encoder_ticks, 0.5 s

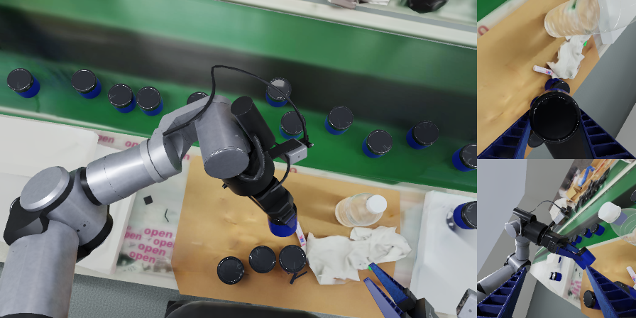R joints 56 -27 -26 -126 -143 67 -134, 174 -233 285, 75 66 -4, 27 -35 -90, 86. L joints -61 24 -47 -89 82 85 65, 270 -88 160, -29 -48 -83, -56 -62 55, 59. Camera 192 -9 1023, 21 2 -98, 9 -100 0
2687,1743,1753,612,425,2811,527,86,1355,2319,1512,1032,2984,3016,2787,59

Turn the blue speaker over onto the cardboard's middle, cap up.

2682,1756,1746,611,437,2819,540,88,1343,2335,1377,807,2729,2984,2827,44
